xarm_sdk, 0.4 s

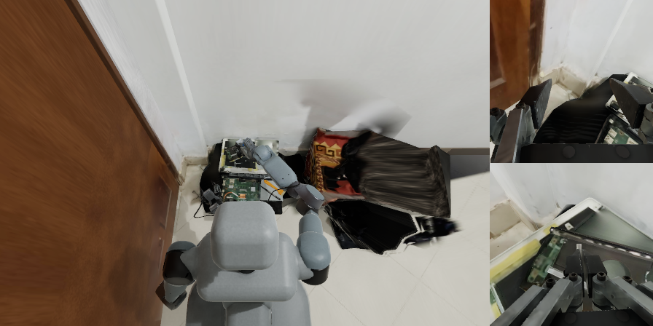R 712 79 254, 50 54 -67, 73 -68 0, 4. L 435 218 363, 83 46 -31, 54 -80 27, 65. Camera -111 -15 1631, 47 2 -88, 0 -100 -2
right.set_servo_cartesian([711.8, 79.2, 253.8, -179.7, -47.9, 46.9])
right.set_gripper_position(32)
left.set_servo_cartesian([435.4, 218.2, 362.8, 139.1, -66.0, 72.5])
left.set_gripper_position(541)

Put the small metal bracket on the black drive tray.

right.set_servo_cartesian([711.5, 82.0, 243.8, -179.8, -47.9, 46.7])
right.set_gripper_position(0)
left.set_servo_cartesian([435.5, 218.0, 362.6, 139.2, -66.0, 72.4])
left.set_gripper_position(539)
